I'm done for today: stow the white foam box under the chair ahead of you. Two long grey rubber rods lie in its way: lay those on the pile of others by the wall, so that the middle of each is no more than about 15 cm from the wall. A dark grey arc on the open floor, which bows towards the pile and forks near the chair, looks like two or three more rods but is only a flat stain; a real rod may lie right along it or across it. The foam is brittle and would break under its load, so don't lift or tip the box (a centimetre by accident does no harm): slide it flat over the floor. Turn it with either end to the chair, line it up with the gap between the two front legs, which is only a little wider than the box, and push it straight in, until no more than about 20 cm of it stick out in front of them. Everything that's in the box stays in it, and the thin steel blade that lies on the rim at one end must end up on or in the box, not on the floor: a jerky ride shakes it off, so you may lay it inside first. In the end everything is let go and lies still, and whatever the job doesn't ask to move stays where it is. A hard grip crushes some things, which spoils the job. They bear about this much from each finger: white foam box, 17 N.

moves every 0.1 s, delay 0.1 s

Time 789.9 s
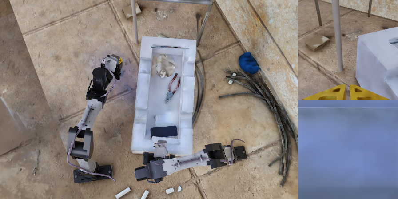C573 R512846284504591542600499493093 L462816399543524587590499456001

R509499545508499498500
R510499552510499498500
R511498554512499498500
R512496554513499497500
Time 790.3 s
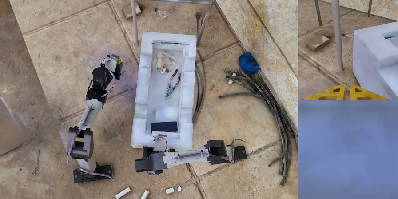C573 R511847292503591542600500492093 L462816399543524587590499456001

R512494554513499497500
R512494553513499498500
R513494553513499498500
R514493552513499498500
